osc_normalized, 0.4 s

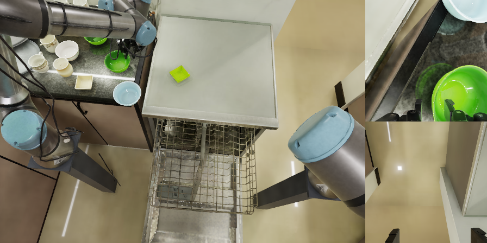R 377 -592 434, 48 -1 -88, -2 100 -2, 87. L 460 316 52, -18 29 -94, -47 82 34, 33. Camera -240 19 940, 41 2 -91, 10 -99 2

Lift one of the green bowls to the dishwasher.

[0.000, 0.000, 0.000, 0.000, 0.000, 0.000, -1.00, -0.005, 0.004, -0.024, 0.005, -0.003, 0.001, 1.00]
